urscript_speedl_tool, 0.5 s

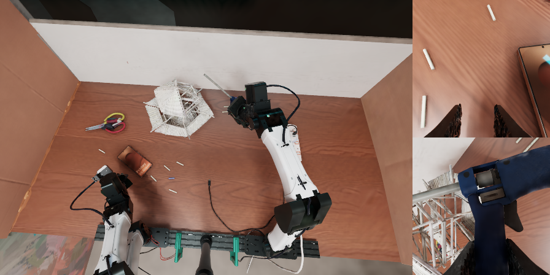R 101 650 403, -36 74 58, 64 64 -42, 23. L -394 840 176, -52 63 57, 72 -2 69, 23. Camera 914, 0 92 40, 100 0 0

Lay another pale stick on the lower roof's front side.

speedl(in_tool([0.000, 0.001, 0.000, 0.00, 0.00, 0.00]), a=5) # right
rq_move(255) # right
speedl(in_tool([-0.027, -0.070, 0.016, 0.24, -0.04, -0.16]), a=5) # left
rq_move(192) # left
